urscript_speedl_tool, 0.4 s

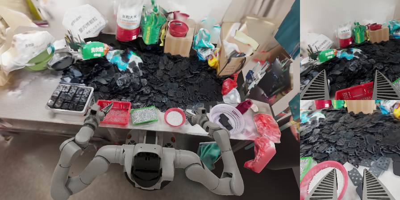R 346 1175 638, -20 64 74, 98 12 16, 68. L -311 911 579, 8 34 94, 95 26 -18, 119. Camera 1346, 1 84 54, 100 -1 0

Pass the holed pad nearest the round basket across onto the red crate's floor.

speedl(in_tool([-0.044, 0.064, 0.149, 0.13, -0.55, -0.37]), a=5) # right
rq_move(112) # right
speedl(in_tool([0.000, 0.000, 0.000, 0.00, 0.00, 0.00]), a=5) # left
rq_move(3) # left
